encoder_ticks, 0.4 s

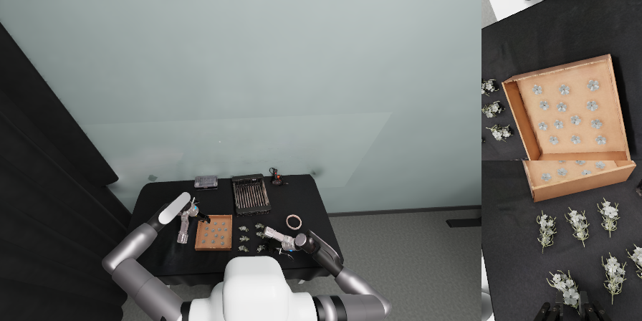R joints 8 57 -33 -117 24 34 36, 339 -107 84, 26 65 -72, 93 -37 0, 17. L joints -90 55 99 -87 41 -68 -31, 464 220 149, 2 -31 -95, 26 92 -29, 31. Camera -63 29 1277, 65 -1 -76, -3 -100 -1
2141,2692,1670,712,2323,2438,2454,17,1027,2668,3174,1059,2519,1277,1694,31

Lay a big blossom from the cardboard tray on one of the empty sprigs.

2130,2644,1642,700,2303,2457,2408,16,824,2618,3472,1074,3275,1555,2476,30
